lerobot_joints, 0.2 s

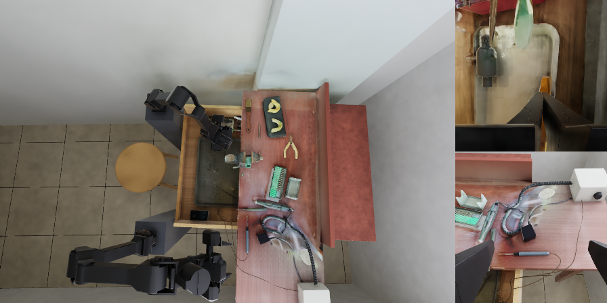R joints 0 70 73 -44 0 0, 351 -313 282, 76 -1 -65, 0 -100 1, 86. L joints -29 131 51 -9 -25 -24, 300 227 -139, 23 35 -91, -4 -93 -37, 0. Camera 346 -103 1041, -1 18 -98, 100 2 0
{"right_j1.pos": -0.4, "right_j2.pos": 69.5, "right_j3.pos": 73.2, "right_j4.pos": -44.3, "right_j5.pos": 0.1, "right_j6.pos": -0.4, "right_grip.pos": 100, "left_j1.pos": -28.7, "left_j2.pos": 130.8, "left_j3.pos": 51.2, "left_j4.pos": -8.5, "left_j5.pos": -24.7, "left_j6.pos": -23.8, "left_grip.pos": 0}

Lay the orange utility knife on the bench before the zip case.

{"right_j1.pos": -0.4, "right_j2.pos": 69.5, "right_j3.pos": 73.2, "right_j4.pos": -44.3, "right_j5.pos": 0.1, "right_j6.pos": -0.4, "right_grip.pos": 100, "left_j1.pos": -28.7, "left_j2.pos": 131.6, "left_j3.pos": 51.2, "left_j4.pos": -7.5, "left_j5.pos": -24.7, "left_j6.pos": -23.8, "left_grip.pos": 0}
